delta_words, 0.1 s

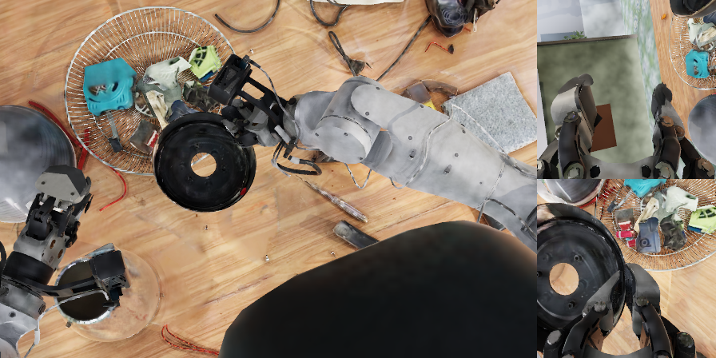R -66 913 304, -75 63 20, 44 25 86, 3. L -255 767 167, 34 23 91, -6 97 -22, 59. Camera 1110, 0 97 22, 100 0 0

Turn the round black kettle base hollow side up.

R left 3 down 30 near 23 ccw 2 tipright 3 close 3 L left 25 up 5 near 6 tipnear 1 ccw 4 tipright 4 open 1
